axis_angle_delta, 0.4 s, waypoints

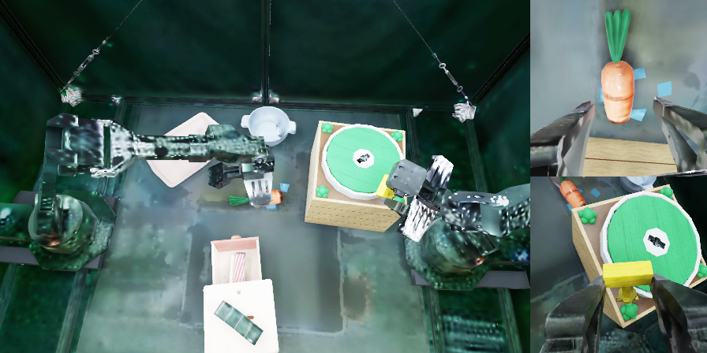R 49 -255 276, 48 51 -71, 86 -40 30, 43. L 117 -2 74, 1 1 -100, 99 17 1, 59. Camera -232 -27 927, 41 2 -91, 5 -100 1

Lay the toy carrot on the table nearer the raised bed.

right position: 5.9 1.0 0.2; rotation: 0.78 -0.14 -0.61 23.2; gripper: 0.0
left gripper: 6.0
